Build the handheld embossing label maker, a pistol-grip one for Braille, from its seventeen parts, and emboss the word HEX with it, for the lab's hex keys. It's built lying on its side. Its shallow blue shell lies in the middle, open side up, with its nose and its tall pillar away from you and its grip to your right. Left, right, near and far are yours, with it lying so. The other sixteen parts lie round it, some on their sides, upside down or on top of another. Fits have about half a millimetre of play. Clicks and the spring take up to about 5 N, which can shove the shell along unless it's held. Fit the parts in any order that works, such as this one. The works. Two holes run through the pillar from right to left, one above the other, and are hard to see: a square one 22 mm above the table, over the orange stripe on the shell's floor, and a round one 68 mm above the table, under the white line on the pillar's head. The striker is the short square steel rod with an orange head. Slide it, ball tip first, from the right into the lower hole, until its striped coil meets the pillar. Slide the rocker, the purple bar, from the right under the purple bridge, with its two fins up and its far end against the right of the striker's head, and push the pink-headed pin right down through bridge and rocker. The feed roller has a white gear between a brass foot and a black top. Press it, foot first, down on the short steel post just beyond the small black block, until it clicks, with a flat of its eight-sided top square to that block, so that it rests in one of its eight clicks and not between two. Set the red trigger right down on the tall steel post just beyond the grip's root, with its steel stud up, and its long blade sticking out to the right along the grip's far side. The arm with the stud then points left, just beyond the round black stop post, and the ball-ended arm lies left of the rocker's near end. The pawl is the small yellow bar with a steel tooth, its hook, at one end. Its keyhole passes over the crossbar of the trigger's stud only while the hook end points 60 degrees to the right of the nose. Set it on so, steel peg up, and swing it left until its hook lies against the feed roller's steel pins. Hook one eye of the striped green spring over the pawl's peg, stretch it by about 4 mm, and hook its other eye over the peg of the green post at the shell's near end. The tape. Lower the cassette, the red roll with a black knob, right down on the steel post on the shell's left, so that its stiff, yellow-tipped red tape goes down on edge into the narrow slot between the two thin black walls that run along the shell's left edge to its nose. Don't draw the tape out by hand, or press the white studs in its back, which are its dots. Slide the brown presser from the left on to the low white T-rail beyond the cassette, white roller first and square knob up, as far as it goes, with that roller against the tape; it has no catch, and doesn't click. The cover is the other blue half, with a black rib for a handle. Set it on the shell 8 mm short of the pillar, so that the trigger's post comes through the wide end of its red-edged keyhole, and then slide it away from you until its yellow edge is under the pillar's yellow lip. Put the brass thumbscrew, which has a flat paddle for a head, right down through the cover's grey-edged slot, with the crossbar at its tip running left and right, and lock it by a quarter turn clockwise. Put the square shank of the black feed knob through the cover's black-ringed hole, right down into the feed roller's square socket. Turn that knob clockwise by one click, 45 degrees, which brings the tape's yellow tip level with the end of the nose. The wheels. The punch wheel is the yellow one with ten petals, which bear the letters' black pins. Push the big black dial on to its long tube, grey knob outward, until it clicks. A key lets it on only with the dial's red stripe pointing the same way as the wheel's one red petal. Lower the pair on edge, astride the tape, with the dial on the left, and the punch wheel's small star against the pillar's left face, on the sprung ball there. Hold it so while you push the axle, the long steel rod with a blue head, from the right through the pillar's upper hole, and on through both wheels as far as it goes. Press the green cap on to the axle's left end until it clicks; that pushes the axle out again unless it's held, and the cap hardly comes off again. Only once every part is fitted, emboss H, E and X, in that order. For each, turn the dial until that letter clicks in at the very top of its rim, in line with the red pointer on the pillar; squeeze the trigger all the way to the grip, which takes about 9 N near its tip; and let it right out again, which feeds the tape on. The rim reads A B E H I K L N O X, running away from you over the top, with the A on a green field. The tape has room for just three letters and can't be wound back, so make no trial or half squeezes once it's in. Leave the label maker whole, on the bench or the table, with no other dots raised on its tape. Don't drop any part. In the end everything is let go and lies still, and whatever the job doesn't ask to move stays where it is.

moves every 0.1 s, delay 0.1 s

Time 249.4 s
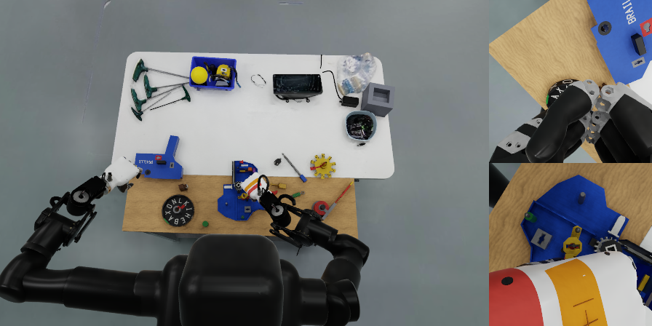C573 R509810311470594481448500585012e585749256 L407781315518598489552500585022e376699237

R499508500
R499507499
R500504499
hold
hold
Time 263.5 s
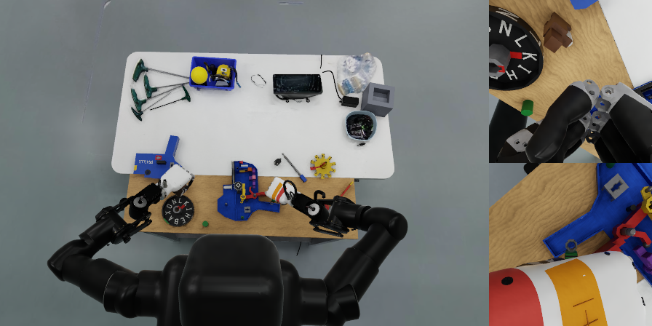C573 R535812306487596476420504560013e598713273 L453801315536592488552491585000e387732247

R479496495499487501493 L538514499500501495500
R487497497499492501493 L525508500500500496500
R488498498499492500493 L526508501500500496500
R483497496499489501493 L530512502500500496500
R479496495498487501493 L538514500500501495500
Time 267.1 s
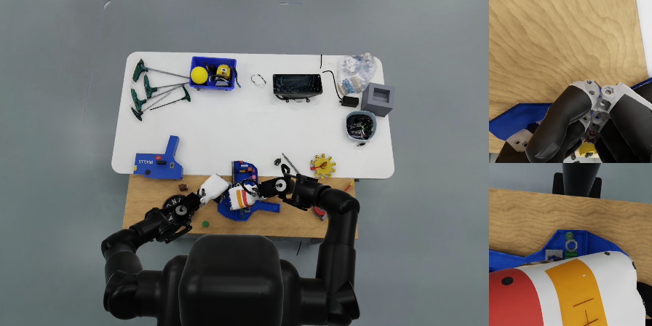C573 R504813297503593462400500492013e571719286 L488826314552584488551481584000e412750257

R500503500 L495507496
R500506500 L495507496
R501506499 L495507496
R500504500 L495507496
R500503500 L495507496
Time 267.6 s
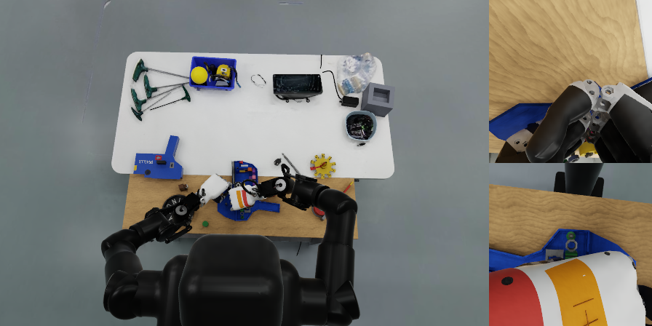C573 R504816298504593463401500490013e570721285 L488826314552584488551481584000e412750257

R500503500 L495507496
R500503499 L495507496
R500503499 L495507496
R500502500 L495507496
L495507496
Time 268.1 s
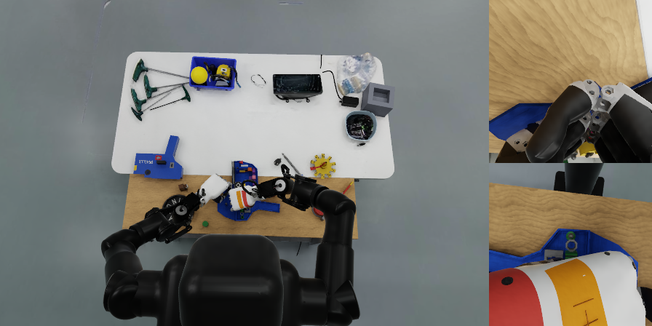C573 R504817297504593463401500490013e570722285 L488826314552584488551481584000e412750257

L495507496
L495507496
L495507496
L495507496
L495507496
L495507496
L495507496
L495507496
R500500498 L495507496
R500500497 L495507496
R501500497499501500493 L495507496
R502500498 L495507496
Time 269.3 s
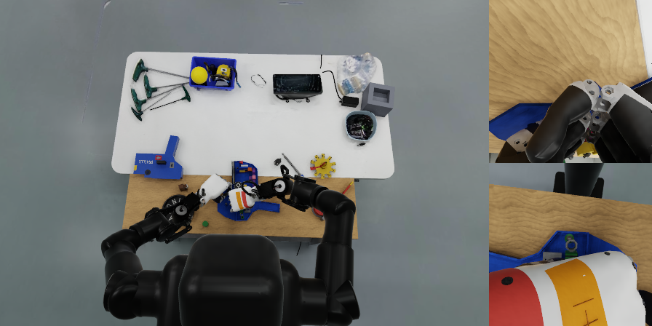C573 R503817297504593462401500489013e570722285 L488826314552584488551481584000e412750257

R501500497 L495507496
R501499496499501500493 L495507496
R501499495498501500493 L495507496
R500499494 L495507496
R500499494498500500493 L495507496
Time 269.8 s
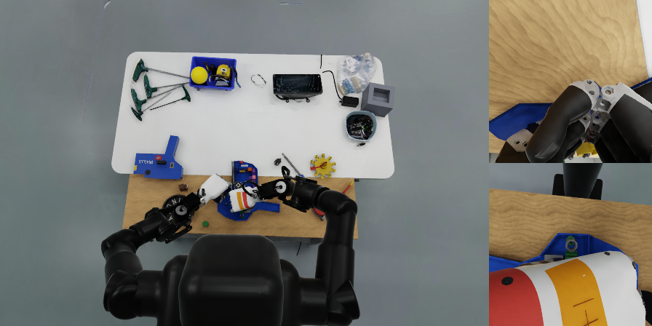C573 R504817296503592461400500492013e571721285 L488826314552584488551481584000e412750257

R500499494 L495507496
R501500493498500499493 L495507496
R501500493 L495507496
R501500494 L495507496
R501500495 L495507496
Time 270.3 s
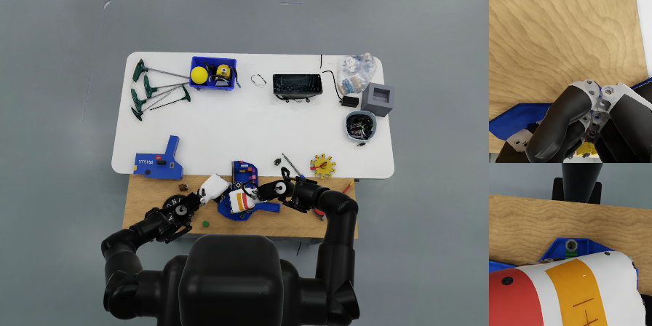C573 R504816294503592460400500493013e571721285 L488826314552584488551481584000e412750257

R501500496 L495507496
R501500497 L495507496
R501501497 L495507496
R501501497 L495507496
R500500496 L495507496
R500500495 L495507496
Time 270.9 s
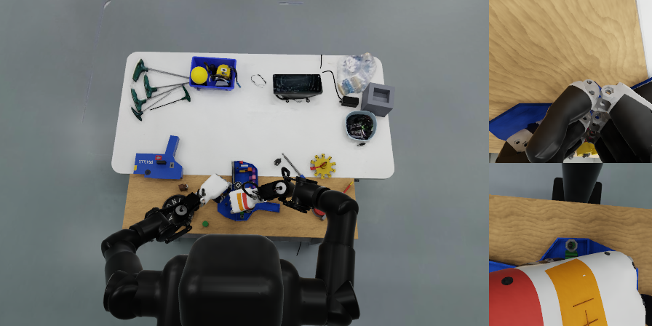C573 R504816294503592460400500493013e571721285 L488826314552584488551481584000e412750257

R500500496 L495507496
R500500496 L495507496
R500500496 L495507496
R501500497499500500493 L495507496
R501500498 L495507496
R501500499 L495507496
R501500499 L495507496
R501500498 L495507496
R500500497 L495507496
R500500497 L495507496
R500500496 L495507496
R500501496 L495507496
R500501496 L495507496
R500500497 L495507496
R500500497 L495507496
R500500497 L495507496
R500500498 L495507496
R500500499499499501493 L495507496
R500500500500498501493 L495507496
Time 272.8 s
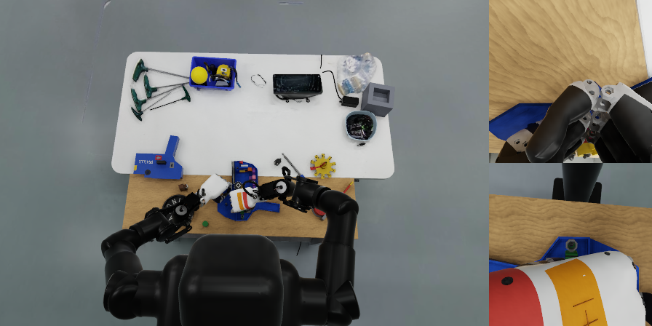C573 R504816295503591460400500493013e571721285 L488826314552584488551481584000e412750257

L495507496
L495507496
L495507496
L495507496
L495507496
L495507496
L495507496
L495507496
L495507496
R500500499496499500493 L495507496
R500500499493499499493 L495507496
R499501501492500499493 L495507496
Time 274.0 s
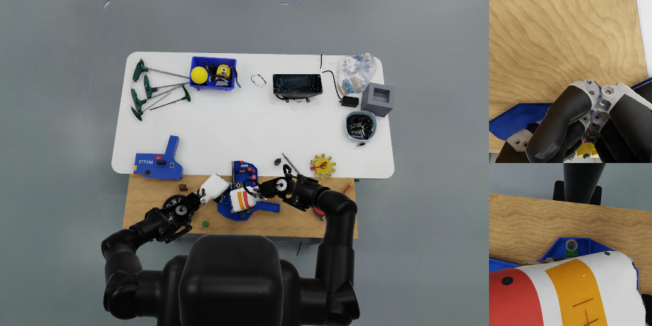C573 R504816295504590456400499491013e570722285 L488826314552584487551481584000e412750257

R499501500492500499493 L495507496
R500501499492501499493 L495507496
R500501497497500499493 L495507496
R502501498 L495507496
R501501498 L495507496
